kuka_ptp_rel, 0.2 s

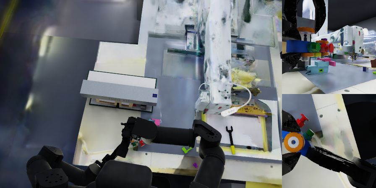R joints -64 -25 94 -112 31 14 85, 309 17 154, 1 -1 -100, 26 97 0, 43. L joints -38 38 -125 -98 -16 47 72, 287 50 105, 79 -61 5, 3 -4 -100, 26. Camera 62 -41 1441, 37 2 -93, 9 -100 1

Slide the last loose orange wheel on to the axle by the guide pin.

R: PTP_REL {A1 -0.45, A2 0.04, A3 1.06, A4 0.60, A5 -0.44, A6 0.01, A7 -1.23}
R: GRIP(37.1)
L: GRIP(0.0)
